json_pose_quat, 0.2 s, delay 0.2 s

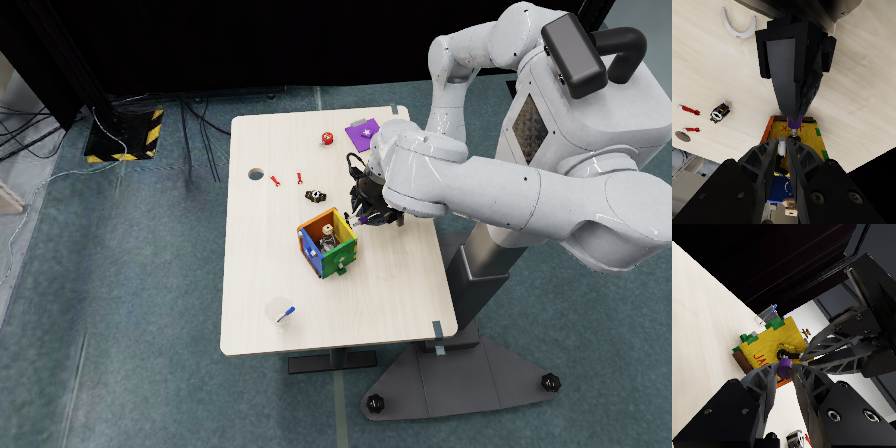R 296 -113 88, 88 47 0, 24 -44 87, 18. L 331 -112 122, 32 6 -94, -45 89 -9, 9. Camera 428 470 1071, -4 -50 -86, -100 9 0
{"right": {"position": [0.296, -0.113, 0.088], "rotation": [0.192, 0.509, 0.493, 0.679], "gripper": 0.018}, "left": {"position": [0.331, -0.112, 0.122], "rotation": [0.166, -0.239, 0.957, -0.008], "gripper": 0.009}}

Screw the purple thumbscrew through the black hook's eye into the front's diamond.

{"right": {"position": [0.302, -0.113, 0.087], "gripper": 0.000}, "left": {"position": [0.331, -0.112, 0.126], "rotation": [0.171, -0.230, 0.958, -0.016], "gripper": 0.000}}
